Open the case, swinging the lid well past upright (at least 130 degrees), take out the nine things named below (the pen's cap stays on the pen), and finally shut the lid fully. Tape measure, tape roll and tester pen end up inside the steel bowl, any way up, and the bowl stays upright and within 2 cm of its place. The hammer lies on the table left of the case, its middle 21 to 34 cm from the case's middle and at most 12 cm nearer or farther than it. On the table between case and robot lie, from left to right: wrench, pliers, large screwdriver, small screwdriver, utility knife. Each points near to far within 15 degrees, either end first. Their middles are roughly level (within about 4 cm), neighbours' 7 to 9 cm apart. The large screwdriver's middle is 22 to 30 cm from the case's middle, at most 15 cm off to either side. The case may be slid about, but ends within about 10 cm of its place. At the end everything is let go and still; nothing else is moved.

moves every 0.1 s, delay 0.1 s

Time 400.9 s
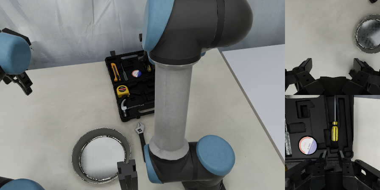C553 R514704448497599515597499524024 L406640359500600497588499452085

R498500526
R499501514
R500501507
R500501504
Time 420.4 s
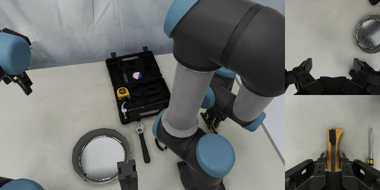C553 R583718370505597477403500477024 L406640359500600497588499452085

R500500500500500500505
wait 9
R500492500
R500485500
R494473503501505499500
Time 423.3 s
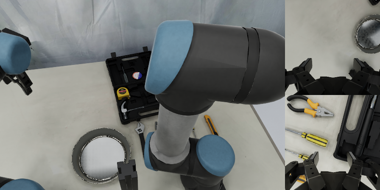C553 R538705390503599487457513589061 L406640359500600497588499452085

R450499523504542496500
R439499529505551496500
R450499523504542497500
R438499529505552496500
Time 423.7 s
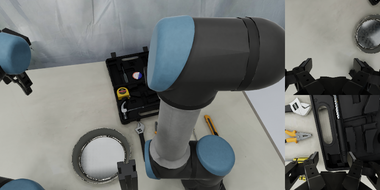C553 R525705396502599490495510599061 L406640359500600497588499452085

R450499523504542497500
R438499529505552497500
R449499523504541498500
R436499529504553498500
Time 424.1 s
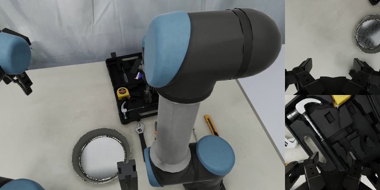C553 R512705402502600493534506594061 L406640359500600497588499452085

R426499534505562498500
R437499529504553499500
R434499530504554499500
R434499530504555500500
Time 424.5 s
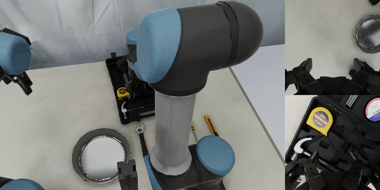C553 R498704408501600496571502570061 L406640359500600497588499452085

R442499526504547500500
R451499522503540500500
R466500514502527500500
R478500509501517500500
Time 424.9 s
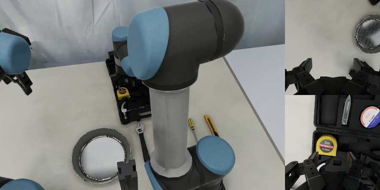C553 R484704415500600499593500537061 L406640359500600497588499452085

R488500504501509500500
R493500502500504500500
R496500501
R497500501
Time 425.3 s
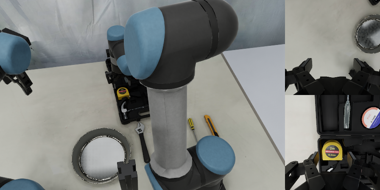C553 R480704416500600499596500527061 L406640359500600497588499452085

hold
hold
hold
hold
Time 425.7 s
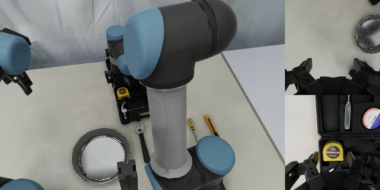C553 R480704416500600499596500527061 L406640359500600497588499452085

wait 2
R501507497501499500500
R502513495501498500500
R502520494
R503525494500497500500
R502525495
R502524497
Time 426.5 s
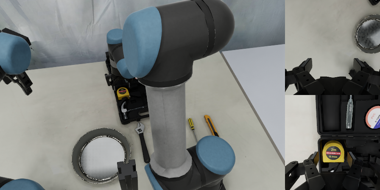C553 R480708415500600500596500528061 L406640359500600497588499452085

R501517498
R501512499
R501507499
R501504499
